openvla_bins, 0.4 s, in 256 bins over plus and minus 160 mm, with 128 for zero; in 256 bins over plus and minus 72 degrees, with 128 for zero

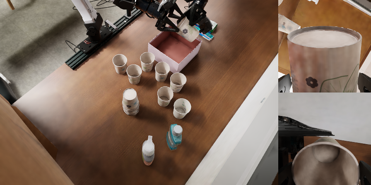R 164 -278 824, 86 50 1, -45 79 -42, 71. L 190 -263 835, -46 80 -39, 40 -21 -89, 77. Camera 871, 0 -46 -89

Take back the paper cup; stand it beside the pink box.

115 152 116 128 128 129 175 128 128 128 128 128 128 247
